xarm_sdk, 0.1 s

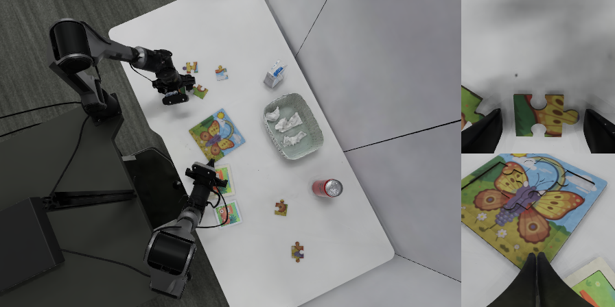R 253 -21 16, 53 60 -60, 75 -66 0, 0. L 248 275 13, 2 0 -100, -95 31 -2, 69. Camera 275 -124 1032, 5 10 -99, 91 -40 1
right.set_servo_cartesian([253.5, -21.1, 15.9, 179.7, -53.1, 49.0])
right.set_gripper_position(0)
left.set_servo_cartesian([247.7, 275.1, 13.0, -179.0, 0.1, -107.9])
left.set_gripper_position(591)

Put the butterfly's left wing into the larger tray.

right.set_servo_cartesian([252.2, -21.7, 14.1, 179.8, -51.9, 49.4])
left.set_gripper_position(578)
